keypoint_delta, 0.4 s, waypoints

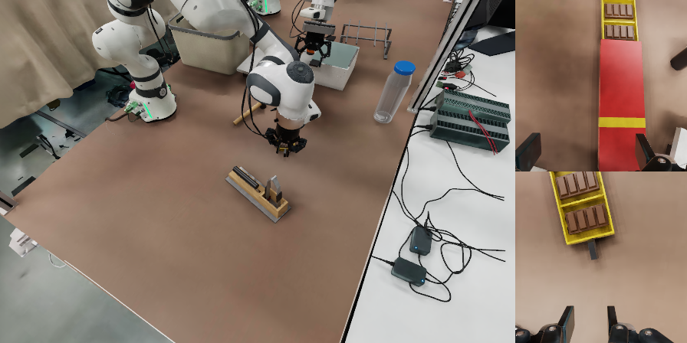R 67 753 634, -6 99 12, 94 10 -34, 35. L 200 711 1085, -16 92 -36, -98 -11 16, 89. Camera 851, -3 81 59, 100 3 0

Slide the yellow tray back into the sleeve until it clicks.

R498534524517488552532480570 L453567460488488494486500492
